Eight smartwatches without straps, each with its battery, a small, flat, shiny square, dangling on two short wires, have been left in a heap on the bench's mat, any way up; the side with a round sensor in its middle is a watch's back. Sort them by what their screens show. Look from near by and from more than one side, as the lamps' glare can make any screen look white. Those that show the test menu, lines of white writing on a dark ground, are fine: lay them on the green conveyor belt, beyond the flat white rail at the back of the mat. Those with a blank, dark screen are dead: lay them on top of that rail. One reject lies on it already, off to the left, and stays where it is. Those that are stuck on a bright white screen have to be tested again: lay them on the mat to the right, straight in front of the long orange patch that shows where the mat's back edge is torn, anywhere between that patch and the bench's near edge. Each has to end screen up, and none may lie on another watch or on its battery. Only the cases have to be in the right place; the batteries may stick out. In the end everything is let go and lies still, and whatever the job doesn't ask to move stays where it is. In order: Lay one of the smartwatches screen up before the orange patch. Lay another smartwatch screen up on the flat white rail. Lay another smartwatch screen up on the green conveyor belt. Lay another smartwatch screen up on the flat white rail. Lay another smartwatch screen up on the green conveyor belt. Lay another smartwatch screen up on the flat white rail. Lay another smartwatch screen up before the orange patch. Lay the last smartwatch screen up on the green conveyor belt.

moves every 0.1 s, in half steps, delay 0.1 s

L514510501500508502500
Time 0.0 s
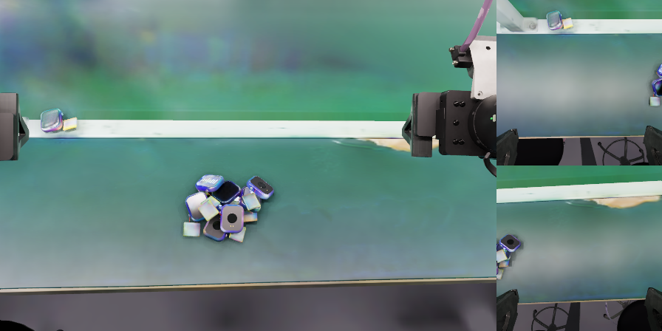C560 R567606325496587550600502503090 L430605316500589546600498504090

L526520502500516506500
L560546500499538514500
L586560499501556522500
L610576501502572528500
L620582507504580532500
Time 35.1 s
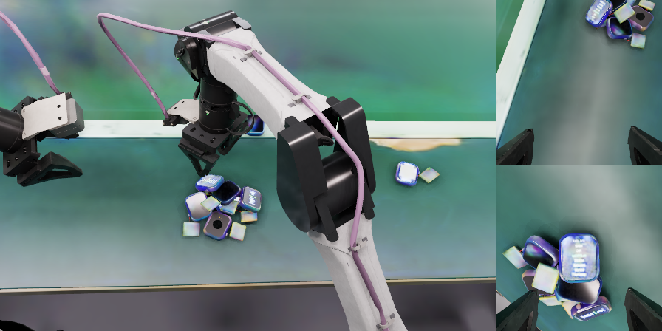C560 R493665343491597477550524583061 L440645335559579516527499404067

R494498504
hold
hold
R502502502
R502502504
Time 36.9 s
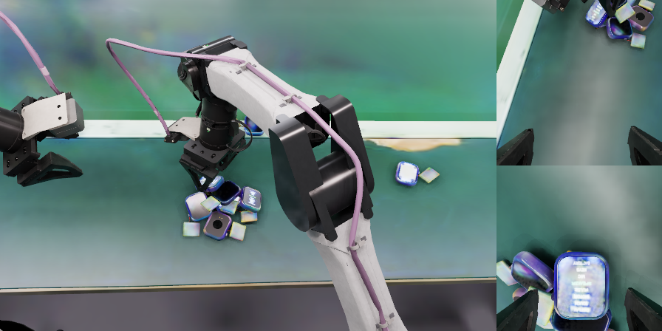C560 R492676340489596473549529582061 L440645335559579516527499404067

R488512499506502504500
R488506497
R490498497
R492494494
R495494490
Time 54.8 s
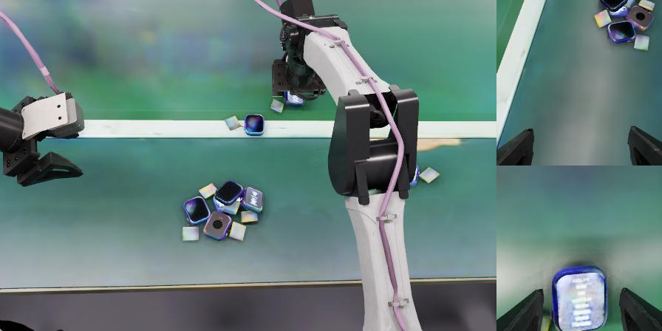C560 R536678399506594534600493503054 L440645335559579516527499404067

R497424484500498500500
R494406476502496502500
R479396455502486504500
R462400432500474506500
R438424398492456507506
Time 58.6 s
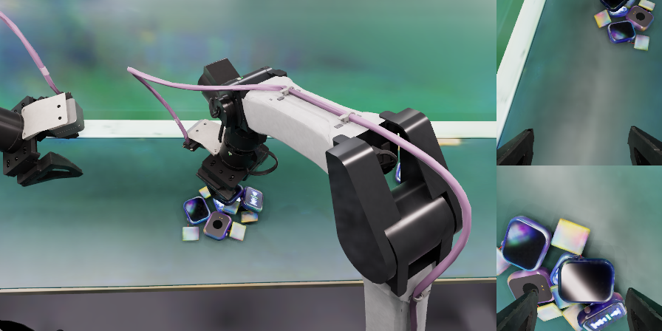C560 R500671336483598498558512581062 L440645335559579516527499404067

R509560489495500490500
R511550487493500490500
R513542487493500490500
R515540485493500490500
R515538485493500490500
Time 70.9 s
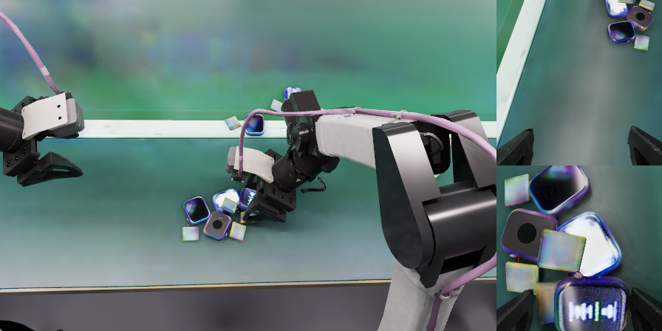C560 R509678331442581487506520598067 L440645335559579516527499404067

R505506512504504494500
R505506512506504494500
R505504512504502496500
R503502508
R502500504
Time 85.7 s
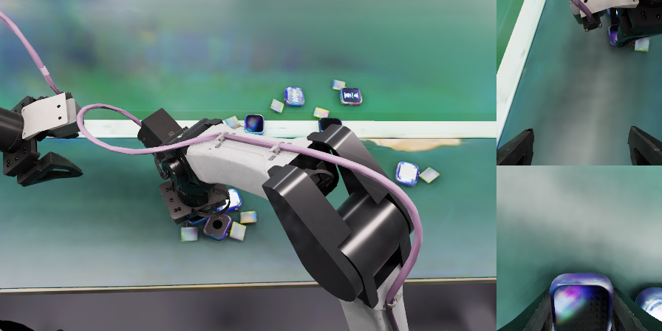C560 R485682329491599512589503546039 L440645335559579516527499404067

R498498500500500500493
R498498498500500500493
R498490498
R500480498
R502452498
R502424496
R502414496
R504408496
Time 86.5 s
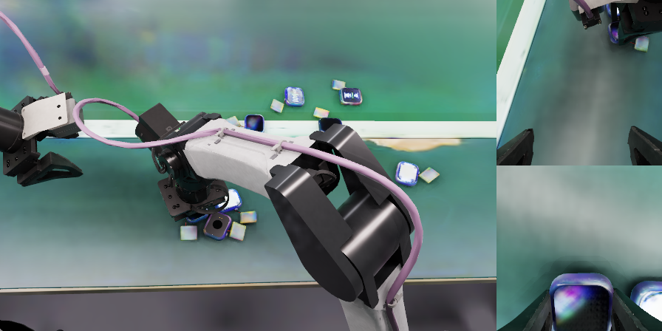C560 R485678329492599511589502546039 L440645335559579516527499404067

R506430494
R509454491
R509472491
R508478493
R504476496
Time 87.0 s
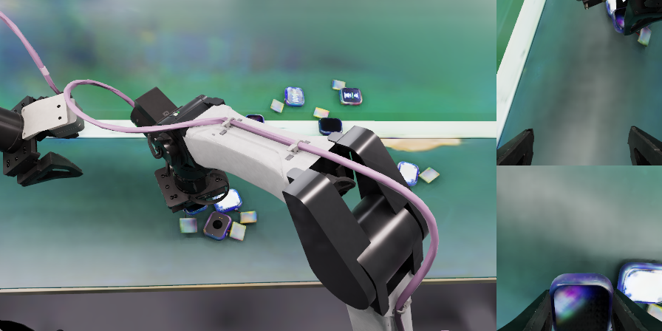C560 R485671329492599511589502546039 L440645335559579516527499404067

R502476496
R502478498
R500482500
R502492500
hold
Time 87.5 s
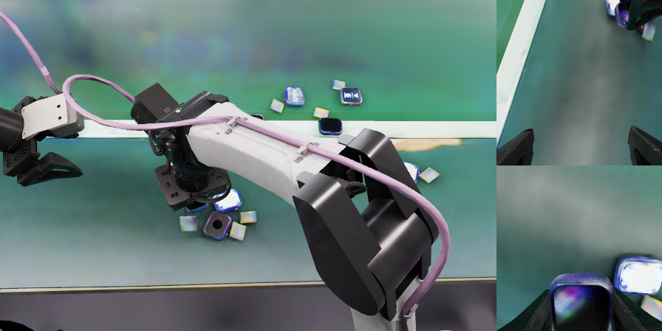C560 R485668329491599512589503546039 L440645335559579516527499404067

hold
hold
R515502509500502500490
R531502518500504500490
R572498539500510500504
R609498559500516502500
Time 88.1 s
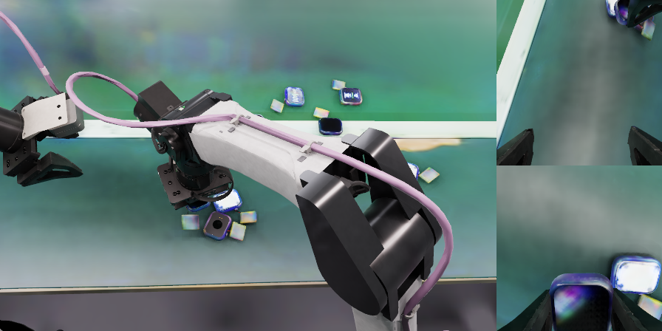C560 R488668330491599512590503544039 L440645335559579516527499404067

R639496579502520502490
R647496587502518502490
R647500587502514502504
R645502585502512504500
R643504587502510504490
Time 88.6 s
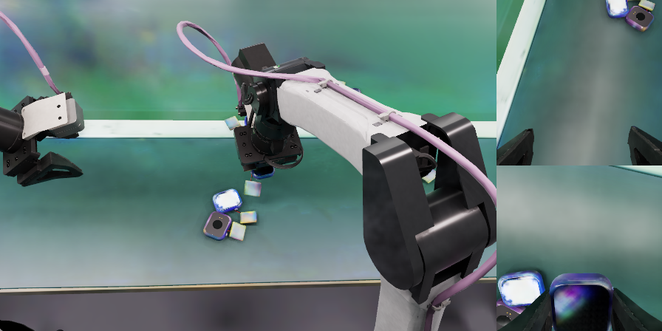C560 R519666347495599514597502525039 L440645335559579516527499404067

R640506593502508504490
R638518593500504502504
R641532587496504502500
R641538581494502504490
R641536581494504504490
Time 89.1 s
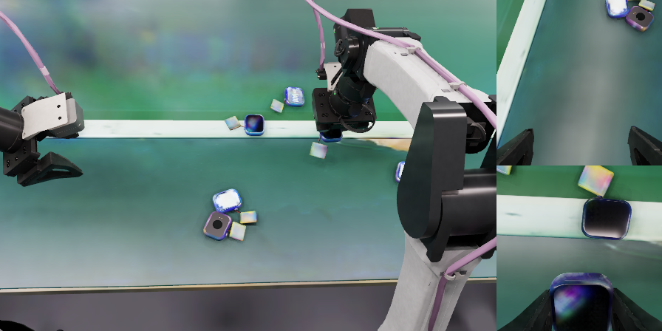C560 R552664367497598520599501510039 L440645335559579516527499404067

R620542568494502504504
R599552554492500503500
R554568527490496505490
R521578511490492505490
R496580500490492507504
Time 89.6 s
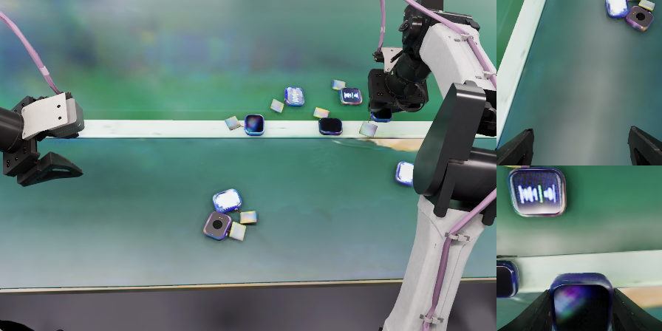C560 R577669381499598520600500502039 L440645335559579516527499404067

R490574501494492506500
R492566500496494506490
R492560500496494506490
R492552500496494506504
R492546500496496506500
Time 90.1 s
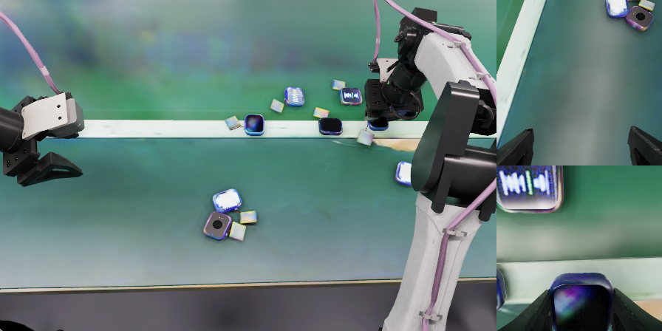C560 R577675381498598518600501504039 L440645335559579516527499404067

R492544498496496506490
R490542495496496506490
R490544495494496506504
R490542493494496506500
R492536496496496504490
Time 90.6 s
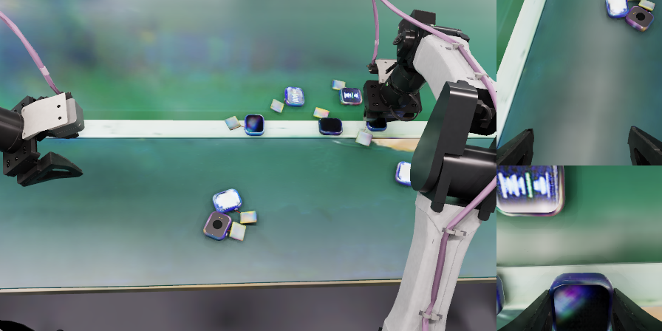C560 R577677381497598518600502504039 L440645335559579516527499404067

R494522496
R498508500500498502504
hold
R500498502500500500490
hold
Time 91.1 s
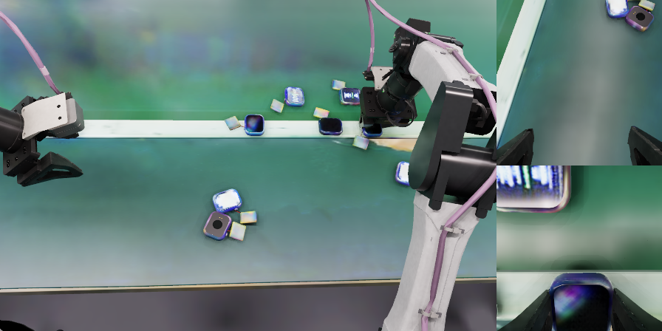C560 R576680380495598517600504506039 L440645335559579516527499404067

R502498502500500498504
R502498502
R502496502500500498490
R502496502
R504496506500500498515
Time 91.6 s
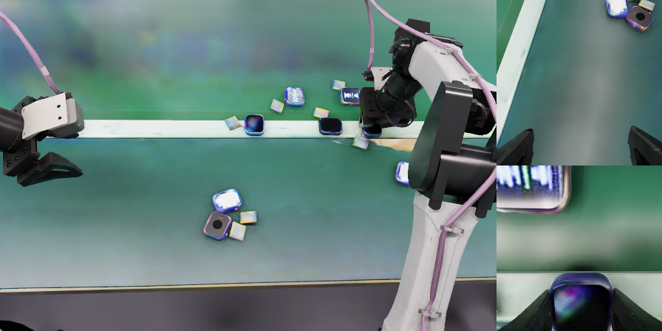C560 R576681380495598517600504506039 L440645335559579516527499404067

R504494506500500498515
R502496506500500500511
R502498502
R500488496
R499478492
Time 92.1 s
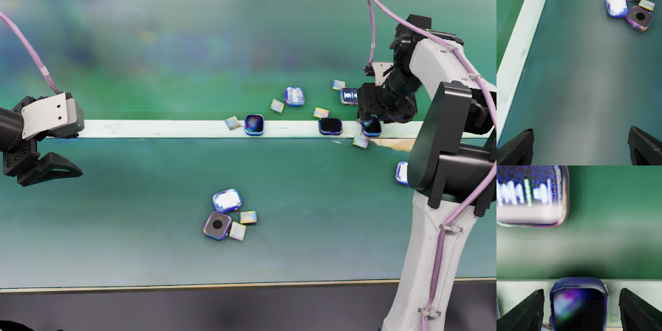C560 R576679383495598519600504506053 L440645335559579516527499404067

R497454482
R497432478
R490412469
R482394465
R455390451506494498500
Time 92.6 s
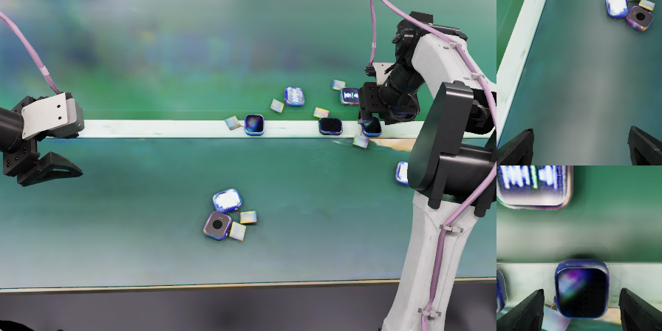C560 R576675380495599515600505506053 L440645335559579516527499404067

R426404435504490498500
R383434413500486498505
R360454405500484498505
R348468400502484498505
R349470408508484497500
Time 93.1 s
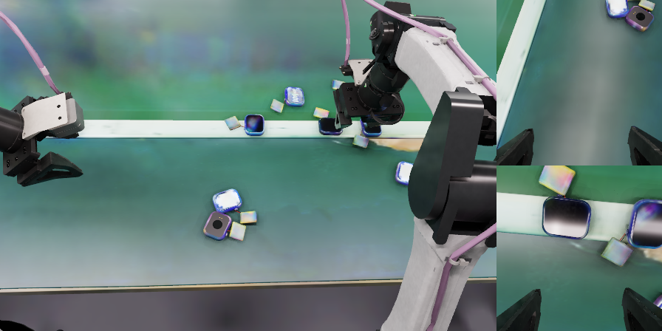C560 R556663365493599513598505517058 L440645335559579516527499404067

R355480413510486497500
R357490413510488499500
R359504413510490499506
R359514411510492499506
R369518418510494499500
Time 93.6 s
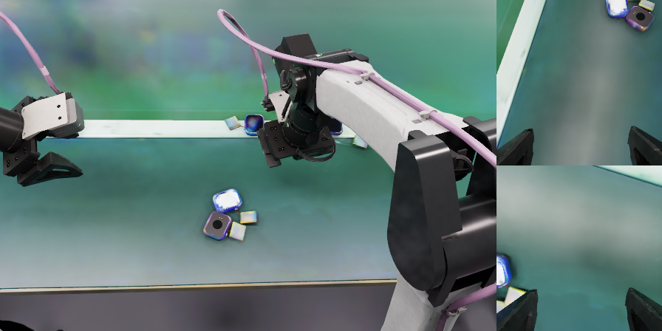C560 R524664344492599512594504535063 L440645335559579516527499404067

R378518426510496501500
R413508450510502501500
R442502466510504501500
R477500487508508500500
R498500494506510498500
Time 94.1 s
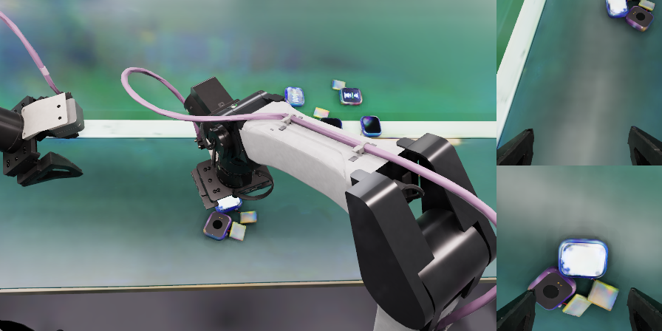C560 R500667331490599513590503544065 L440645335559579516527499404067

R508500499504508498500
R510498499504506498500
R510498497502506498500
R510498497502506498500
R508496499
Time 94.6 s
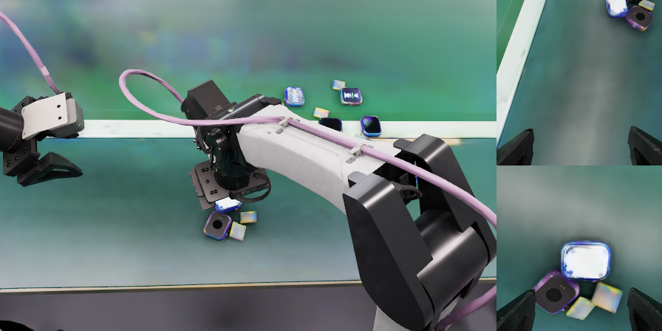C560 R500668331491599514591502541065 L440645335559579516527499404067

R506494500
R502490502
R500490502
R500492502
hold
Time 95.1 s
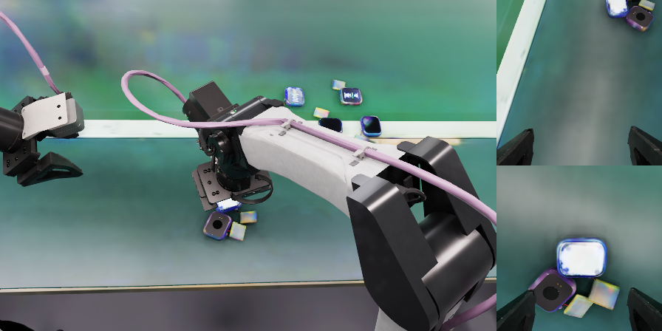C560 R501668331492598516592502539065 L440645335559579516527499404067

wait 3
R500512500
R500522502496500500500
R500540504494500500500
R498556506492500500500
R496566504490498499500
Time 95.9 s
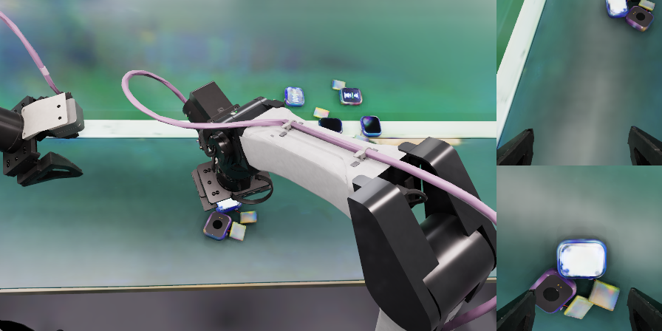C560 R501668331491598516592502539065 L440645335559579516527499404067

R498568502490500499500
R494560504492498501500
R492554505
R492546503
R496540502
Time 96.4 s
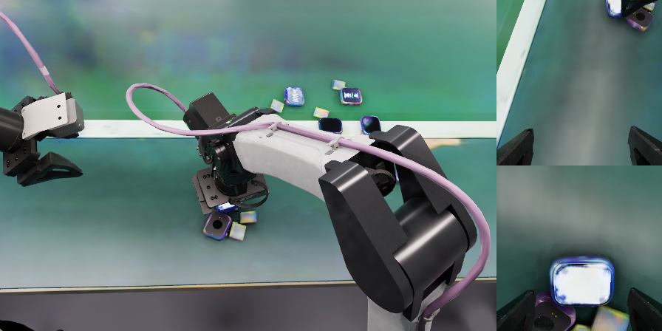C560 R500677333492599514592502539065 L440645335559579516527499404067

R498532498
R500528496494498500500
R500526492494498500500
R500524492492498498500
R502524492492498498500
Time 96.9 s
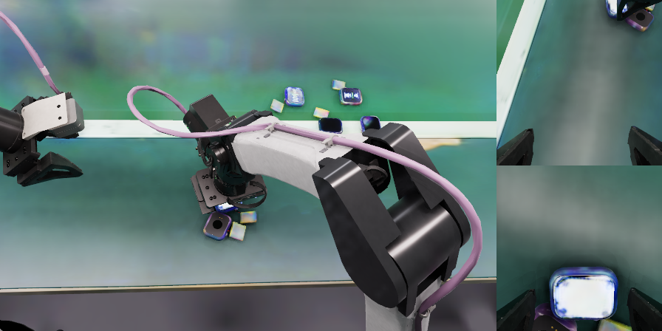C560 R500679333491598515592503539065 L440645335559579516527499404067

R500524492492498498500
R498518496494498500500
R498508498
hold
R498498502
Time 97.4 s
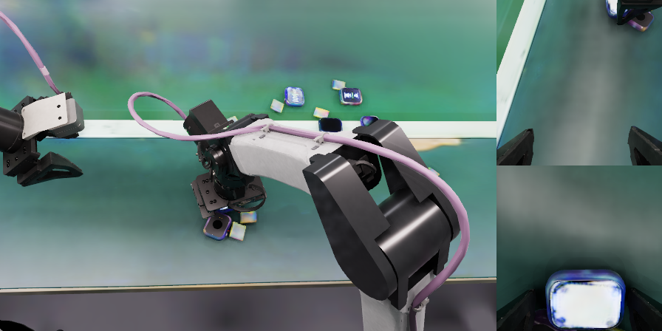C560 R500682332492599512592503539065 L440645335559579516527499404067

R498498504
hold
hold
hold
hold
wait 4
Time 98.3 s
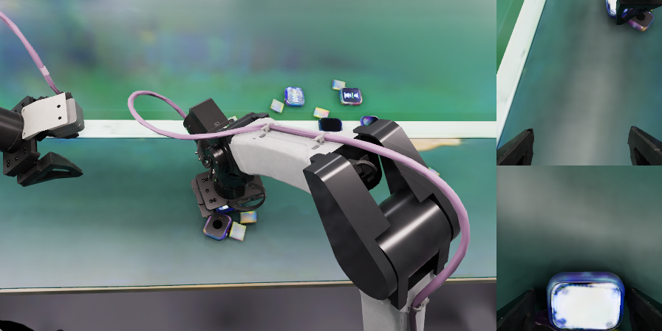C560 R500681333491599512592503539065 L440645335559579516527499404067

hold
R500500498500500500477
R500500498500500500477
R500500500500500500488
R500500498500500500492
R500500498500500500492
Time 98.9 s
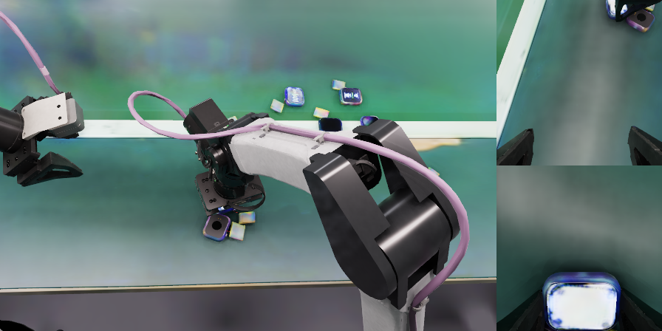C560 R500682333491599512592503539050 L440645335559579516527499404067

R500500498500500500492
R502490498
R502482498
R502452496
R502424496
R502412498
R502408498
R504436492
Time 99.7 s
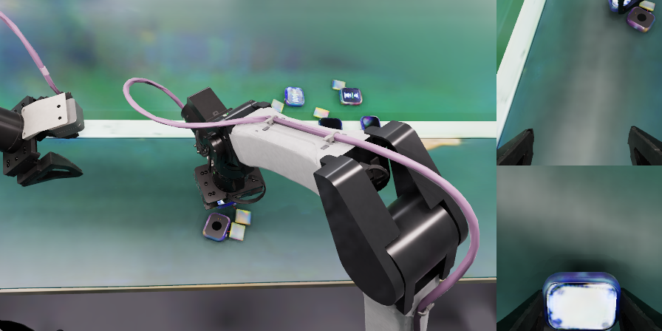C560 R499674333491599512592503539050 L440645335559579516527499404067

R509462489
R509478489
R504480492
R502480496
R502480498
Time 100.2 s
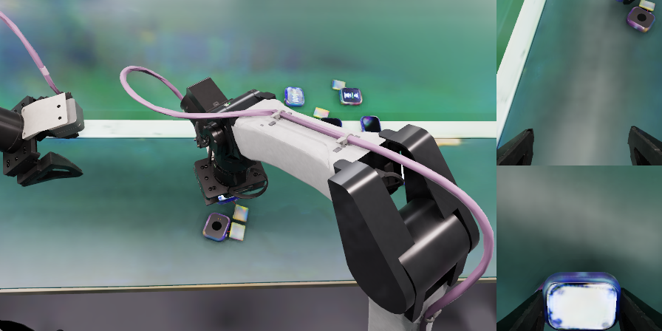C560 R500670332492599511592503539050 L440645335559579516527499404067

R500480500
R498484502
R498490502
hold
hold
